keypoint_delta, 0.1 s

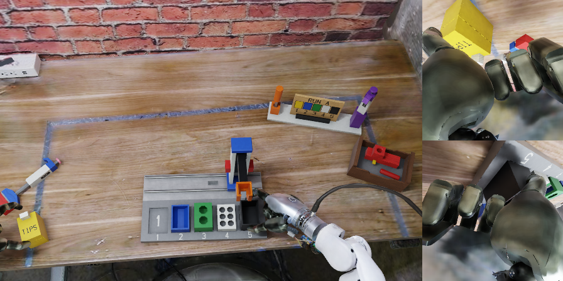R 113 1090 387, -71 70 -2, 2 -1 -100, 68, tips -8 -123 249, -7 -207 250, 12 -136 156, 36 -137 149, 50 -146 133. L -509 1065 341, 45 87 20, -41 0 91, 94, tips -54 120 230, -54 229 225, -16 150 130, 6 152 125, 21 164 111. Camera 1134, 0 87 50, 100 0 0

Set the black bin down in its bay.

R500500500500501528501500472t498505500i499497500 L500500500498499504502500496t500500500i500500500l500500500
